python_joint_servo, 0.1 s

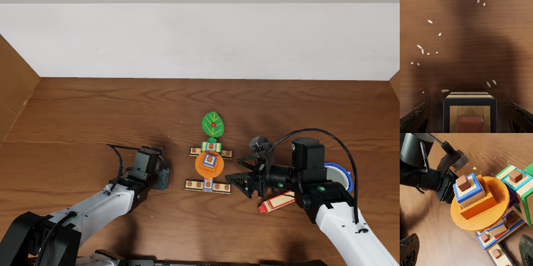R joints 9 68 39 -18 -55 -9, 259 -76 187, 28 87 -41, 74 -47 -48, 79. L joints -18 86 31 -5 -6 -11, 302 179 17, 50 -4 -87, -8 -100 0, 60. Camera 54 4 754, 49 3 -87, 3 -100 -2
right.servo_j([0.150, 1.179, 0.678, -0.309, -0.966, -0.160])
right.gripper.move(0.079)
left.servo_j([-0.318, 1.497, 0.536, -0.094, -0.102, -0.196])
left.gripper.move(0.060)

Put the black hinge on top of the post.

right.servo_j([0.150, 1.178, 0.678, -0.309, -0.966, -0.160])
left.servo_j([-0.317, 1.498, 0.536, -0.094, -0.102, -0.196])
left.gripper.move(0.056)
